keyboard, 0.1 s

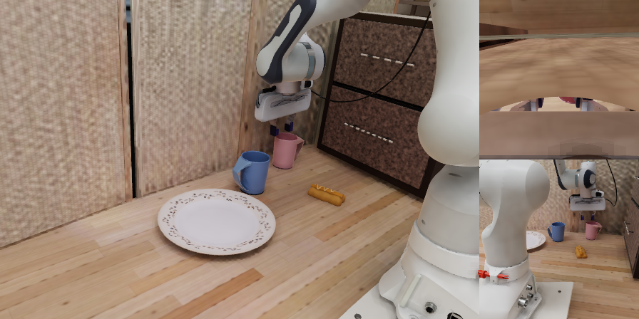R 161 375 1095, 6 100 4, 77 -7 63, 45. Camera 505, 3 41 91, 100 -9 0

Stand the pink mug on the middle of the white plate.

> x1
